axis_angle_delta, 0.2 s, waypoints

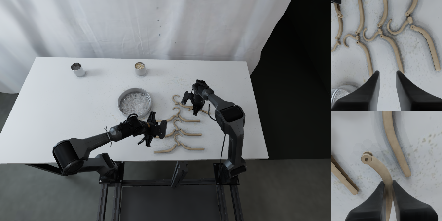R 369 -168 43, -1 -14 -99, 95 -31 4, 12. L 182 70 143, 29 -37 -88, -92 13 -36, 22. Camera -165 25 1021, 47 0 -89, 3 -100 1

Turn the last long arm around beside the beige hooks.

right position: 1.2 4.5 2.4; rotation: 0.15 -0.15 -0.98 32.3; gripper: 0.0
left position: 0.0 0.0 0.0; gripper: 2.2
